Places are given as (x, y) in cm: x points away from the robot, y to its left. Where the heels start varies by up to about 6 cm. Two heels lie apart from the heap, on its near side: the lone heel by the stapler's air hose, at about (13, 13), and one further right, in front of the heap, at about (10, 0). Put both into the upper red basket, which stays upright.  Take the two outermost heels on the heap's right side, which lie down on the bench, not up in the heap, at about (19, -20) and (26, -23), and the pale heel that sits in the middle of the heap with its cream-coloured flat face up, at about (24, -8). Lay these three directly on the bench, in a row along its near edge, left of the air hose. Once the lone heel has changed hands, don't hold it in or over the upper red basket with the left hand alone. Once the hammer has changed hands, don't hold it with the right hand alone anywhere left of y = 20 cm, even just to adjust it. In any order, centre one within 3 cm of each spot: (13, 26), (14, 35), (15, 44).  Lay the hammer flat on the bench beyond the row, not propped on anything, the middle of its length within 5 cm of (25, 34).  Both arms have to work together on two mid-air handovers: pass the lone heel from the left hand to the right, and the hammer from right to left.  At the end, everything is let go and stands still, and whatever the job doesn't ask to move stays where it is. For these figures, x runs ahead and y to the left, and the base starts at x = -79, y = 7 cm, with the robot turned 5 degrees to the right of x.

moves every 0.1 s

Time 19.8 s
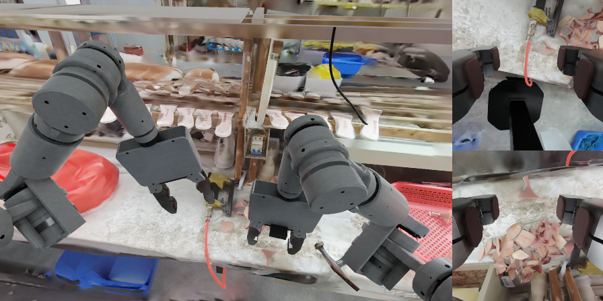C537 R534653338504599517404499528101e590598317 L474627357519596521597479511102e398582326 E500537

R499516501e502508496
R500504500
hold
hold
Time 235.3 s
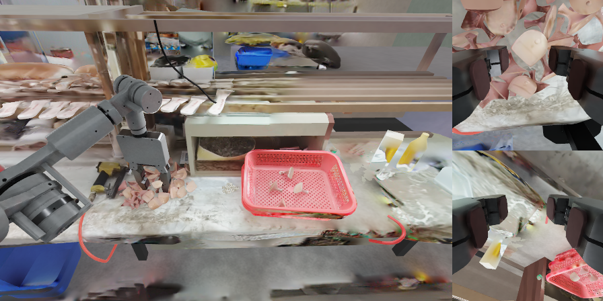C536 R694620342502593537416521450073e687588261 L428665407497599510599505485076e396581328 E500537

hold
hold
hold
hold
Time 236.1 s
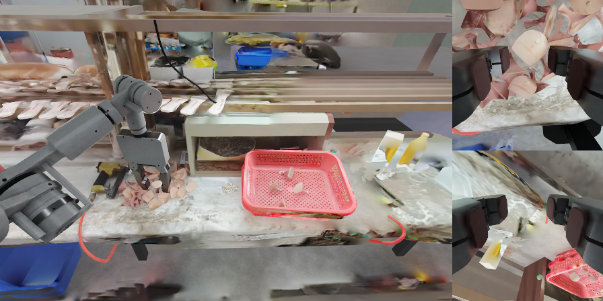C536 R694620342502593537416521450073e687588261 L428665407497599510599505485075e396581328 E500537

hold
hold
hold
hold
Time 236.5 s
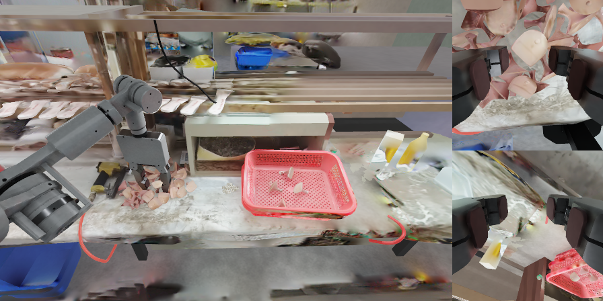C536 R694620342502593537416521450073e687588261 L428665407497599510599505485076e396581328 E500537

hold
hold
hold
hold
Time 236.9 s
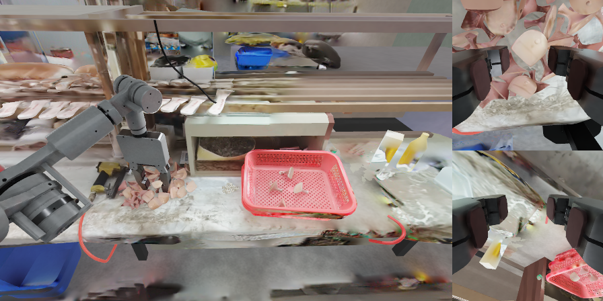C536 R694620342502593537416521450073e687588261 L428665407497599510599505485074e396581328 E500537

hold
hold
hold
hold
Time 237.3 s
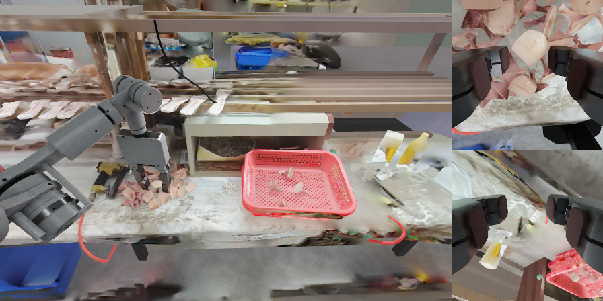C536 R694620342502593537416521450073e687588261 L428665407497599510599505485076e396581328 E500537

hold
hold
hold
hold
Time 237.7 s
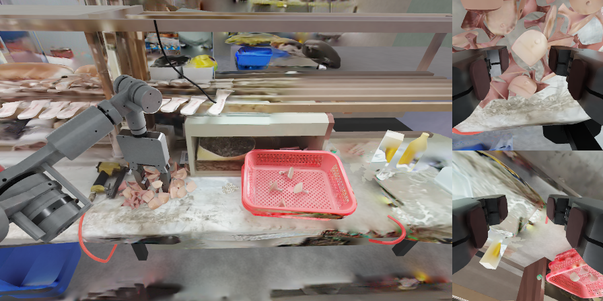C536 R694620342502593537416521450073e687588261 L428665407497599510599505485076e396581328 E500537

hold
hold
hold
hold
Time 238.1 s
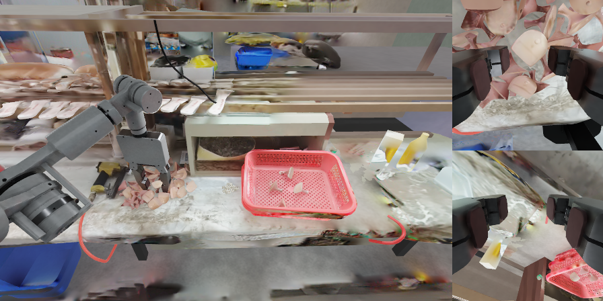C536 R694620342502593537416521450073e687588261 L428665407497599510599505485074e396581328 E500537

hold
hold
hold
hold
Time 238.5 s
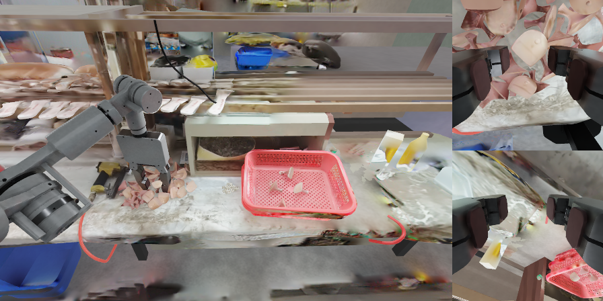C536 R694620342502593537416521450073e687588261 L428665407497599510599504485076e396581328 E500537

hold
hold
hold
hold
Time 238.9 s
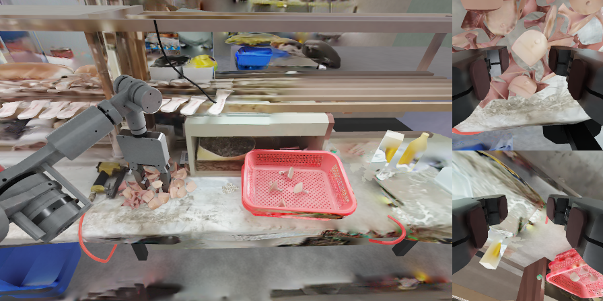C536 R694620342502593537416521450073e687588261 L428665407497599510599504485076e396581328 E500537

hold
hold
hold
hold
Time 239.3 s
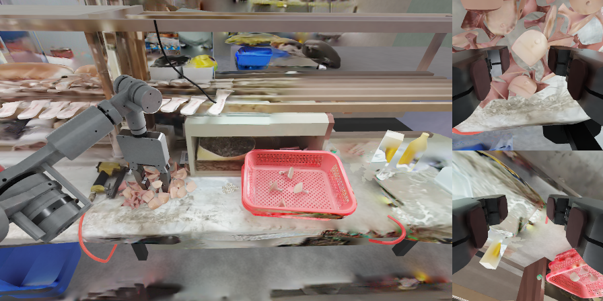C536 R694620342502593537416521450073e687588261 L428665407497599510599504485074e396581328 E500537

hold
hold
hold
hold
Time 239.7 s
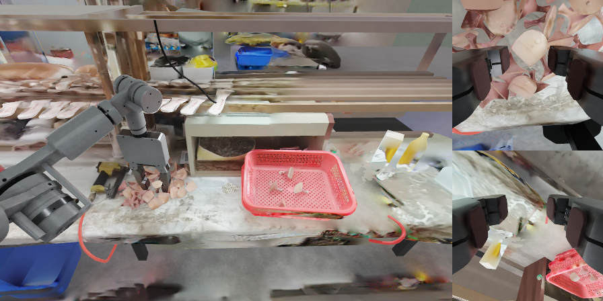C536 R694620342502593537416521450073e687588261 L428665407497599510599504485076e396581328 E500537

hold
hold
hold
hold
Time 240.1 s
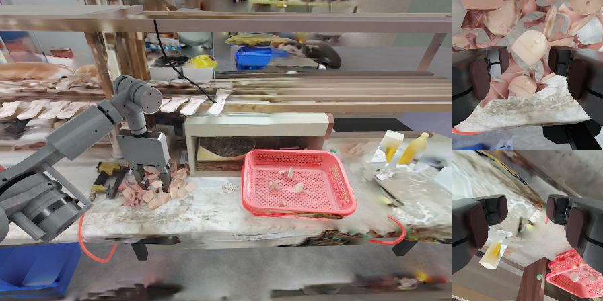C536 R694620342502593537416521450073e687588261 L428665407497599510599504485076e396581328 E500537

hold
hold
hold
hold
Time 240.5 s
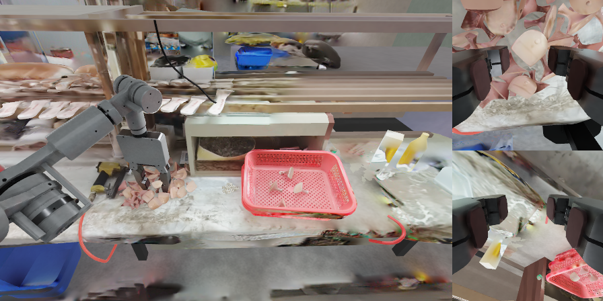C536 R694620342502593537416521450073e687588261 L428665407497599510599504485074e396581328 E500537

hold
hold
hold
hold
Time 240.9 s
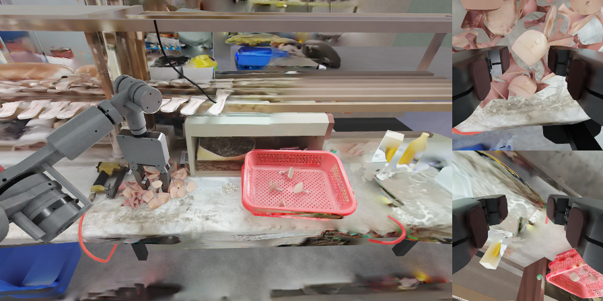C536 R694620342502593537416521450073e687588261 L428665407497599510599504485076e396581328 E500537

hold
hold
hold
hold
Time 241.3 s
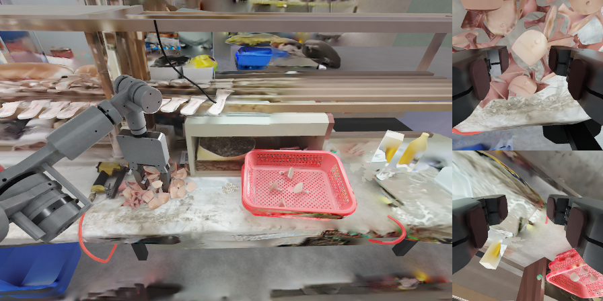C536 R694620342502593537416521450073e687588261 L428665407497599510599504485076e396581328 E500537

hold
hold
hold
hold
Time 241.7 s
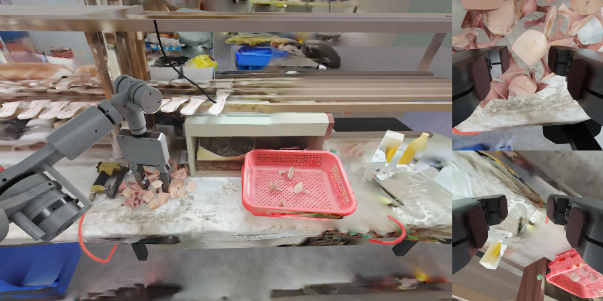C536 R694620342502593537416521450073e687588261 L428665407497599510599504485075e396581328 E500537

hold
hold
hold
hold
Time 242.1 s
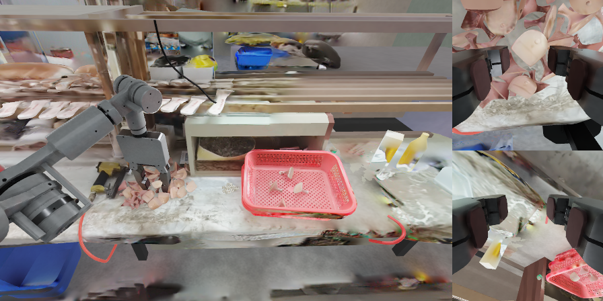C536 R694620342502593537416521450073e687588261 L428665407497599510599504485075e396581328 E500537

hold
hold
L501500501
hold
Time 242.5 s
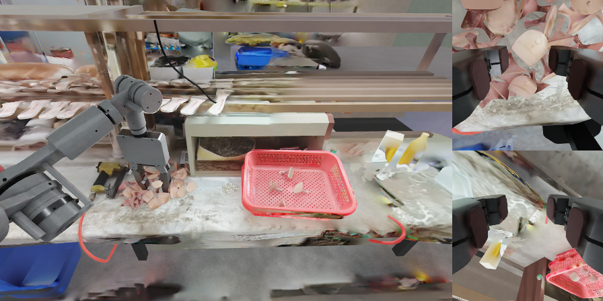C536 R694620342502593537416521450073e687588261 L428665407497599510599505485076e396580328 E500537

L500500502
L501500503
L501499503
L501499503e505502499
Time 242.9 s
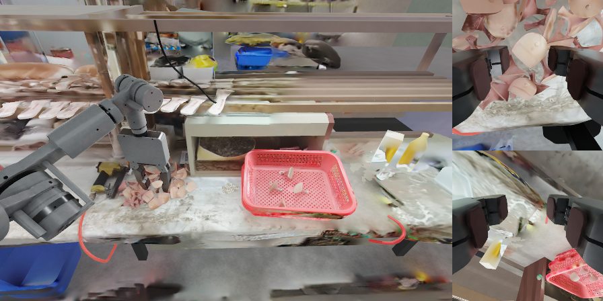C536 R694620342502593537416521450073e687588261 L429664408497599510599505485074e397579328 E500537

L501500503e505503499
L502501502
hold
hold
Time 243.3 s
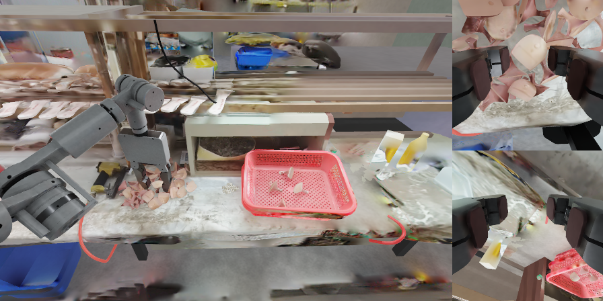C536 R694620342502593537416521450073e687588261 L429665409497600509599504485076e399579328 E500537

hold
hold
hold
hold
